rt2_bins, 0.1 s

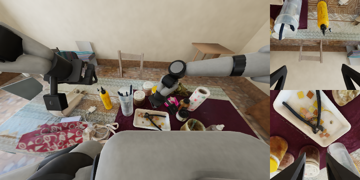R 359 -65 208, 7 5 -100, -59 81 0, 32. L 314 254 442, 55 -5 -84, 5 100 -3, 89. Base. Camera 63 59 649, 69 0 -72, 1 -100 0

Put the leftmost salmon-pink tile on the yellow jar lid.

0 128 128 128 128 128 128 161 128 128 128 128 128 128 2 132 128 129
